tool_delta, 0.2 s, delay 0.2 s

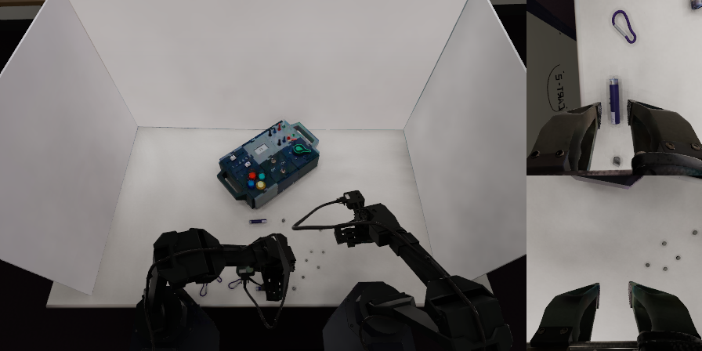R 256 927 323, 1 100 0, -98 1 -18, 29. L -14 1026 224, -26 96 -11, 3 12 99, 27. Camera 1078, -2 86 51, 100 2 0

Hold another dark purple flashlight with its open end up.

R500500500500500500501 L492504506498500494501
